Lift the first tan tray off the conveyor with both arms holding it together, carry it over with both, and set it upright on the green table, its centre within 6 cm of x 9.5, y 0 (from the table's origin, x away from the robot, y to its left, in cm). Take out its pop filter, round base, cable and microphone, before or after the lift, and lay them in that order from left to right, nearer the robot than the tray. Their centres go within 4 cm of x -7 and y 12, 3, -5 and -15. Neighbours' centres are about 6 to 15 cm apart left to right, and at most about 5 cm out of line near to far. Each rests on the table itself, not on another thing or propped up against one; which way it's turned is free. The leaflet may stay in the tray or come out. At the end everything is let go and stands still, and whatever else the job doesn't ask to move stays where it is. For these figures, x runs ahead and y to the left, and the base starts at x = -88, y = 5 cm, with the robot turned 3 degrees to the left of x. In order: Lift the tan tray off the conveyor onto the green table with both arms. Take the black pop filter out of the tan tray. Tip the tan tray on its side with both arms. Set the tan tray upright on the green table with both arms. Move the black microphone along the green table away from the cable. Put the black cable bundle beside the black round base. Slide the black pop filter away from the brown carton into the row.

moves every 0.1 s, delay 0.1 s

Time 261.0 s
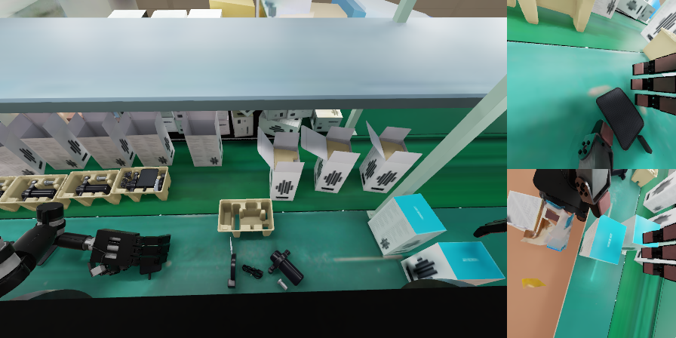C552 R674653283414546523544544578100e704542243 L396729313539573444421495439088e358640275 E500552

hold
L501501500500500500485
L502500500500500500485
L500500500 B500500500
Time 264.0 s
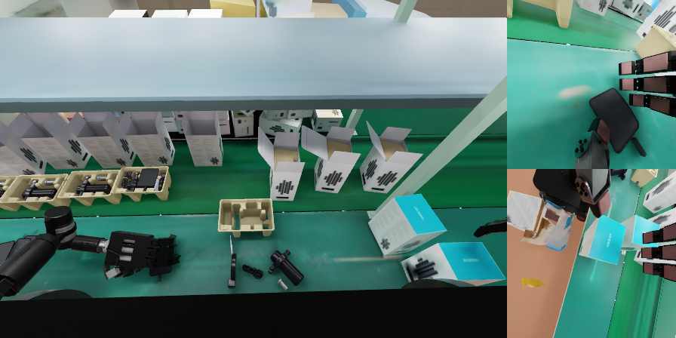C552 R674653283414546523544544578100e704541243 L410728311539573444422495438062e349644259 E500552

L511500497
L511500497
L513501497
L513501497
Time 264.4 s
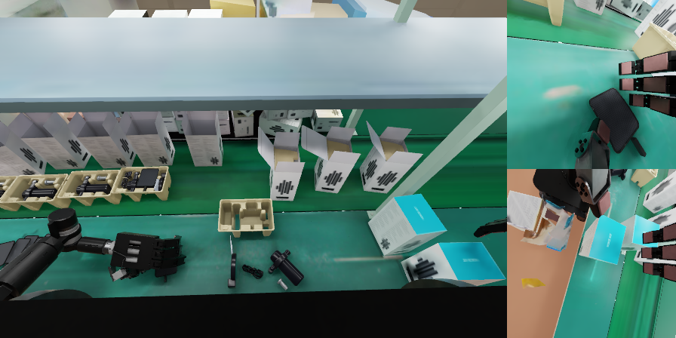C552 R674653283414546523544544578100e704541243 L415728310540573444422495437062e349645256 E500552

L513500497500499500500
L511500497
L511501497
L513501497
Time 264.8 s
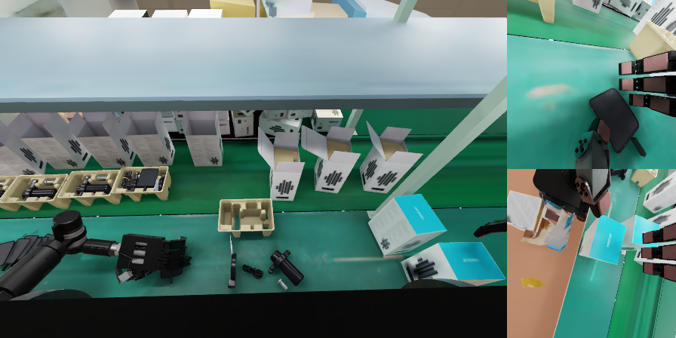C552 R674653283414546523544544578100e704541243 L420728309540573445423495437062e349646254 E500552

L514500497500499499500
L513500497
L511500497
L511500497
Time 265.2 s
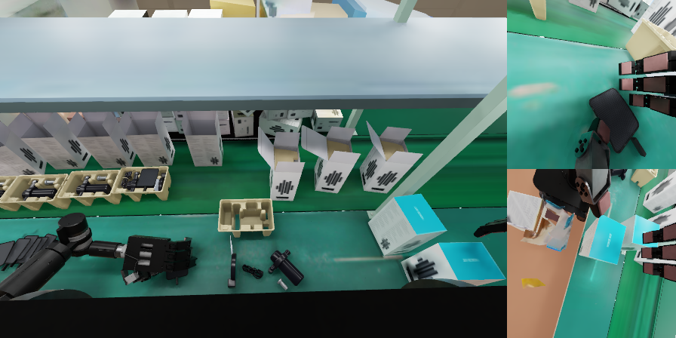C552 R674653283414546523544544578100e704541243 L426728308541573445423495436062e351647252 E500552

L513500497
L514501497
L513501497500499500500
L511500498
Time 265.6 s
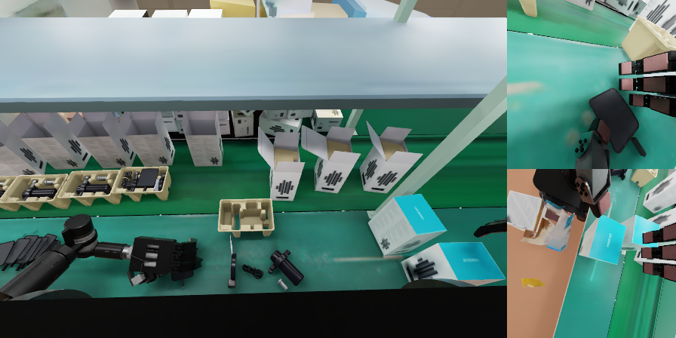C552 R674653283414546523544544578100e704541243 L432728307542573445424495436062e352648251 E500552

L511500497
L513500497
L514501497
L514501497500499500500
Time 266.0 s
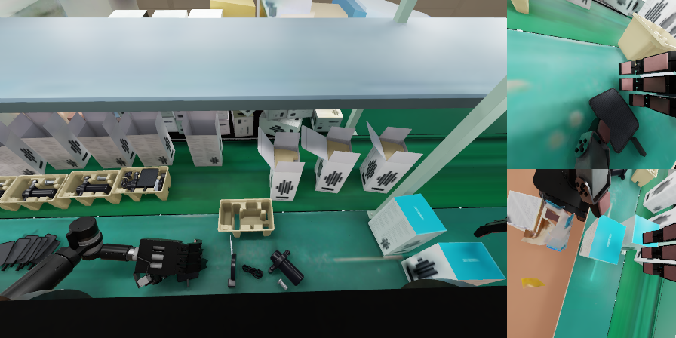C552 R674653283414546523544544578100e704541243 L437728306542573446424495435062e354649249 E500552

L511500497e505504493
L510500497
L511500498
L510500498
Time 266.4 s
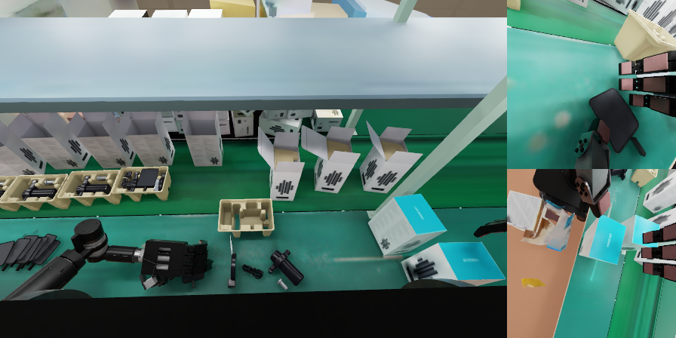C552 R674653283414546523544544578100e704541243 L442728305542573446425495434062e356651248 E500552

L509500498
L508501498500499500500
L508501498
L507500498
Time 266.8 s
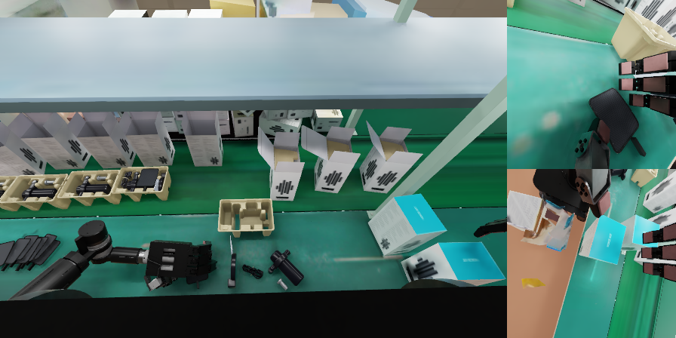C552 R674653283414546523544544578100e704541243 L446728304543573446425495434062e357651247 E500552

L505500499
L504501499
L505501499
L505501499
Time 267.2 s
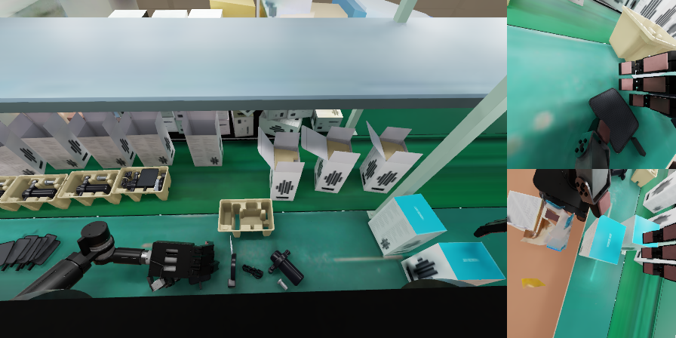C552 R674653283414546523544544578100e704541243 L448728304543573446425495434062e358652247 E500552

L504500499
L504500499
L504501499
L503501500
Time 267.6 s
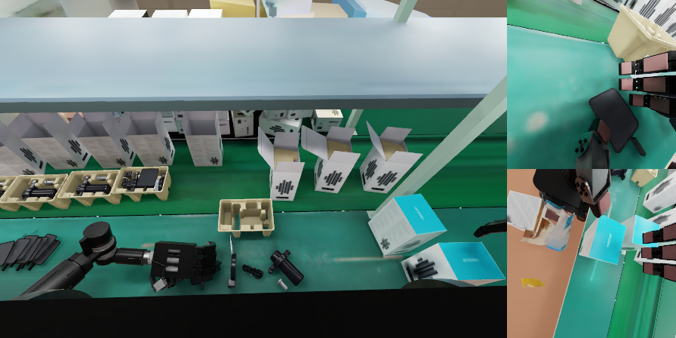C552 R674653283414546523544544578100e704541243 L450728303543573446425495434062e359652247 E500552

L502501500
L502501499
L503501499
L503500500
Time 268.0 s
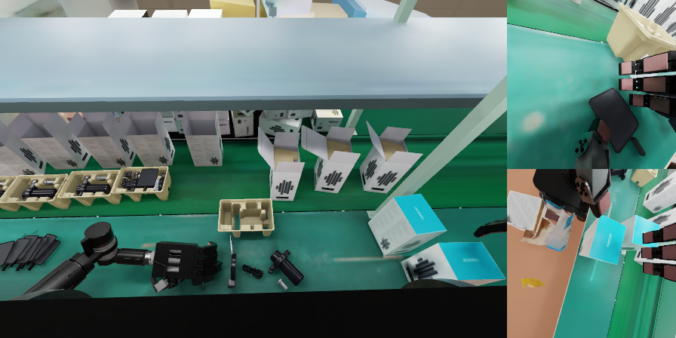C552 R674653283414546523544544578100e704541243 L451728303543573446425495434062e359652247 E500552

L502500500
L502501499500499500500
L503501499
L503501499
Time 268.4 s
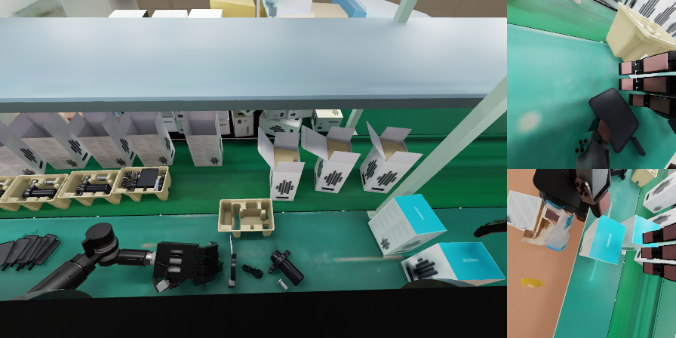C552 R674653283414546523544544578100e704541244 L452728303543573447426495433062e360652246 E500552

L502501500
L502501500
L503501499
L502500499
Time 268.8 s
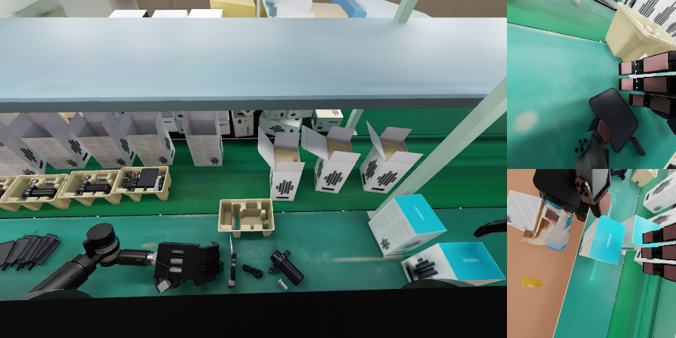C552 R674653283414546523544544578100e704541243 L453728303543573447426495433062e360653246 E500552

hold
hold
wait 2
L499501500500500500523
L497501500500500500523
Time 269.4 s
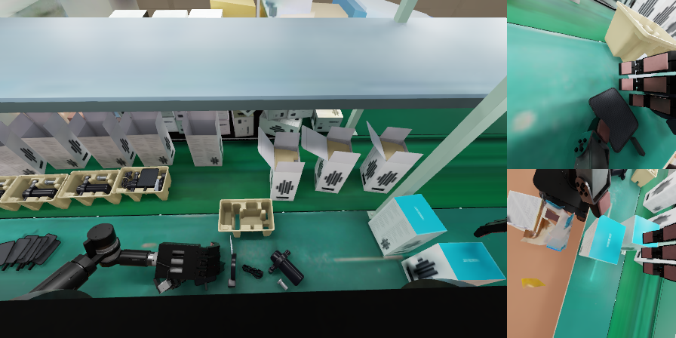C552 R674653283414546523544544578100e704541243 L453728303543573447426495433069e360653246 E500552

L495489500500500500507
L494478500
L490474499501500499500
L486473498
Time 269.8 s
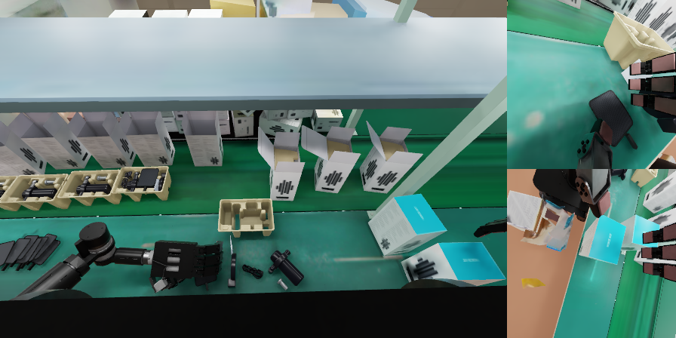C552 R674653283414546523544544578100e704541243 L451722302544572446426495433084e355651244 E500552

L478472496500500498507
L472469495500500497507
L467469495500500496500
L463468494500500496500
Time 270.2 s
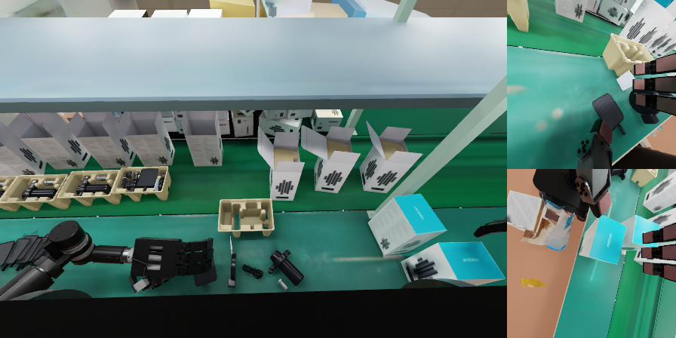C552 R674653283414546523544544578100e704541243 L441708300546571446426498433091e344646238 E500552

L461467493500499496500
L460467493500499496500
L459467493500500496500
L459467493500500496500
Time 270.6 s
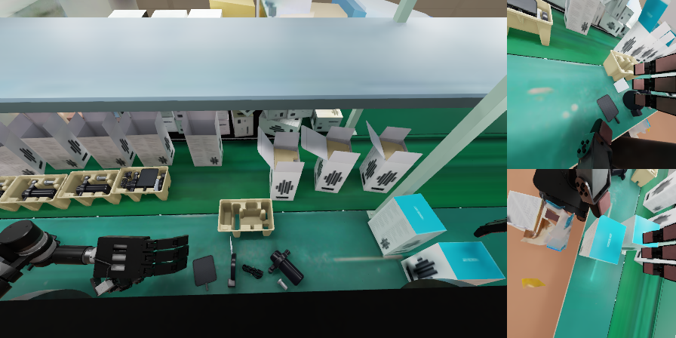C552 R674653283414546523544544578100e704541244 L426695297551568447426503433091e333639231 E500552

L477482497
L495498500
hold
hold
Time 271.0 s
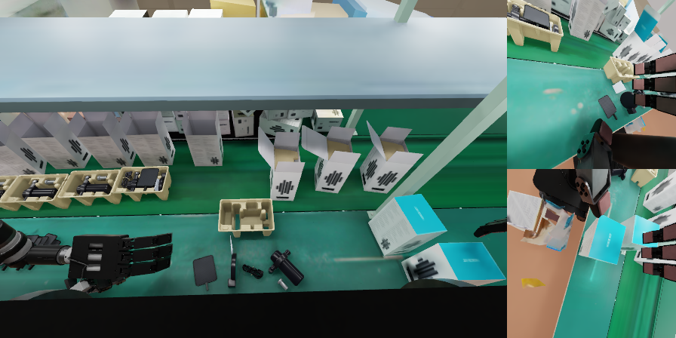C552 R674653283414546523544544578100e704541244 L416686295553566447426505433091e327633228 E500552

hold
hold
hold
hold
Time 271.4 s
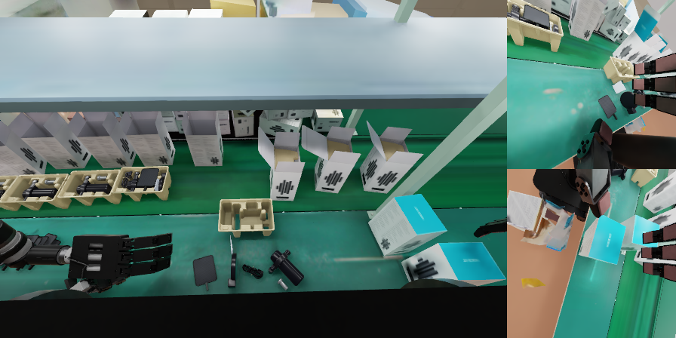C552 R674653283414546523544544578100e704541244 L416686295553566447426505433091e327633228 E500552

hold
hold
hold
hold
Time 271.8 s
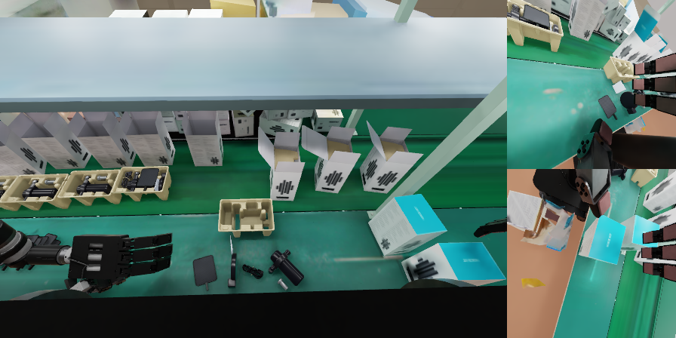C552 R674653283414546523544544578100e704541244 L416686294553566447426505433091e327633228 E500552

hold
hold
hold
hold
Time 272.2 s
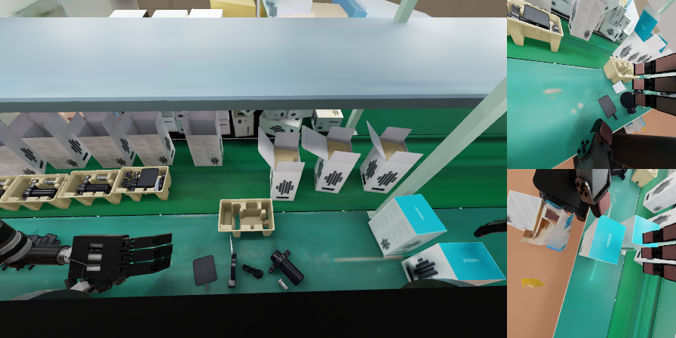C552 R674653283414546523544544578100e704541244 L416686294553566447426505433091e327633228 E500552

done
